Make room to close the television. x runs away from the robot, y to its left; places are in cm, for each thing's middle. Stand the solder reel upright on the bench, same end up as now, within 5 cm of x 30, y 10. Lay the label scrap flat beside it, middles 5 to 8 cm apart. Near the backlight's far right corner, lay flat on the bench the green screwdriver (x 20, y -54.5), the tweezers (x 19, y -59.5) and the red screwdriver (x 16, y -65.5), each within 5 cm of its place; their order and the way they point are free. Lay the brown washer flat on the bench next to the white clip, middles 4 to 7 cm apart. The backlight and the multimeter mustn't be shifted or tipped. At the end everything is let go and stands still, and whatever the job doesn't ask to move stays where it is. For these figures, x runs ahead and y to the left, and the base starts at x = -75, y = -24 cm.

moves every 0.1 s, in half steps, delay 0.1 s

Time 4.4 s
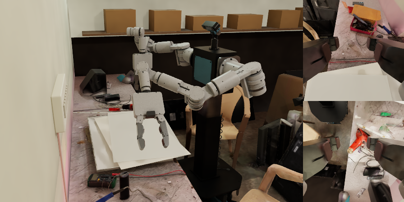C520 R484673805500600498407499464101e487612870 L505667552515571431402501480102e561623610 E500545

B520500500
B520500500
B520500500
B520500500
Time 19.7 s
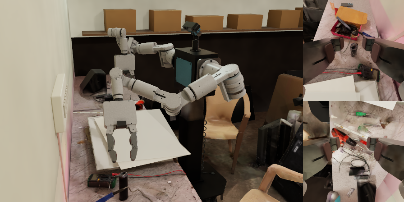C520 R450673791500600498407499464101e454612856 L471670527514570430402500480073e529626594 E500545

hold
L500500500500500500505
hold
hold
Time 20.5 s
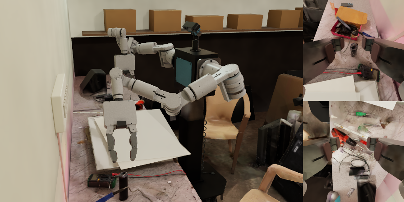C520 R450673791500600498407499464101e454612856 L471670527514570430402500480071e529626594 E500545

hold
hold
hold
hold
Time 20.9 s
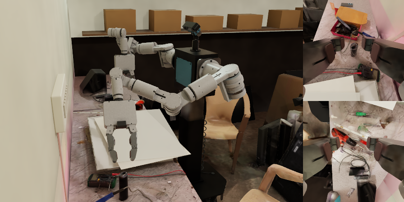C520 R450673791500600498407499464101e454612856 L471670527514570430402500480071e529626594 E500545

hold
hold
hold
hold
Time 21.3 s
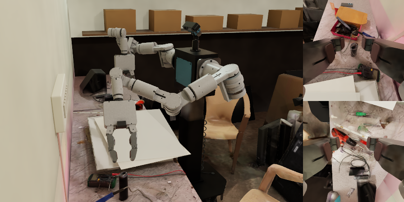C520 R450673791500600498407499464101e454612856 L471670527514570430402500480071e529626594 E500545

hold
hold
hold
hold
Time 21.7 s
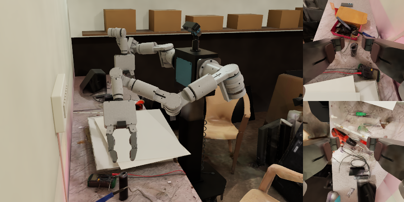C520 R450673791500600498407499464101e454612856 L471670527514570430402500480072e529626594 E500545

hold
hold
hold
hold
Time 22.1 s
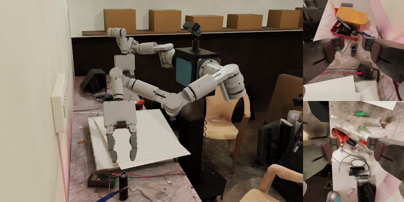C520 R450673791500600498407499464101e454612856 L471670527514570430402500480073e529626594 E500545

hold
hold
L499510502
L498522504
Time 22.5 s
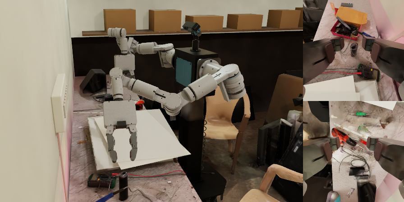C520 R450673791500600498407499464101e454612856 L471670527514570430402500480073e529626594 E500545

L498528506
L498528506
L498518504
L500518500
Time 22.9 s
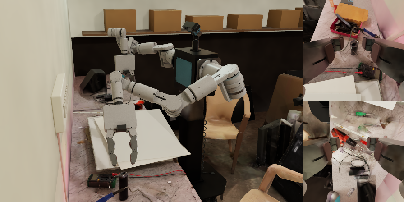C520 R450673791500600498407499464101e454612856 L471675528514571431402501480074e530630594 E500545

L500522500
L500524500
L500522500
L500520500
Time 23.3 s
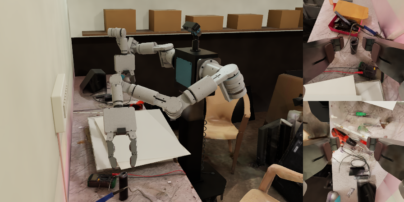C520 R450673791500600498407499464101e454612856 L471680529514571431402500480074e531632595 E500545

L500518500
L501516498
L500514500
L500514500
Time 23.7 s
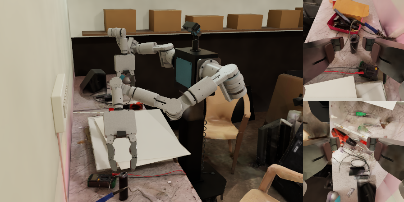C520 R450673791500600498407499464101e454612856 L471683529514571431402500480073e531634595 E500545

L500512500
L501510498
L501508498
L501508498
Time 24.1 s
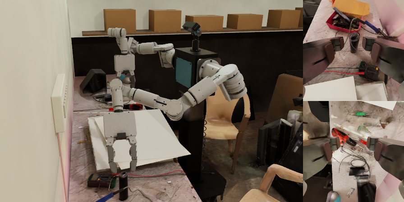C520 R450673791500600498407499464101e454612856 L471686529514571431402500480072e532636595 E500545

L501508498
L501506498
L500506500
L500506500
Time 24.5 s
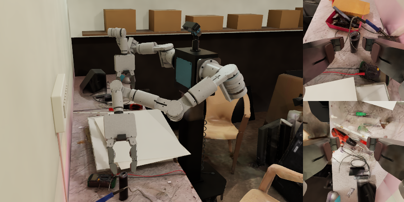C520 R450673791500600498407499464101e454612856 L471687528514571431402501480072e532637595 E500545

L501506498
L499504497
L499504497
L500504500
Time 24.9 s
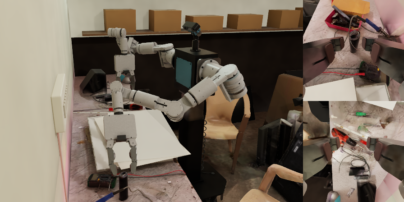C520 R450673791500600498407499464101e454612856 L470688528514571431402500481071e532637595 E500545

L500504500
L501504498
L501504498
L501504498
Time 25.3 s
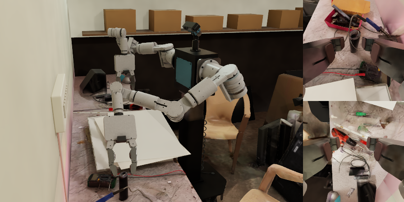C520 R450673791500600498407499464101e454612856 L471689528514571431402500480071e532638595 E500545

L500504500
L500504500
hold
hold
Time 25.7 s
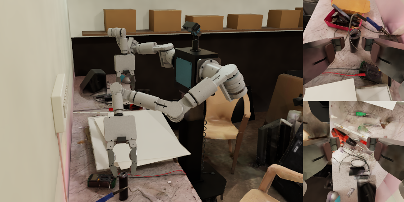C520 R450673791500600498407499464101e454612856 L471690528514571431402500480072e533638595 E500545

hold
hold
hold
hold
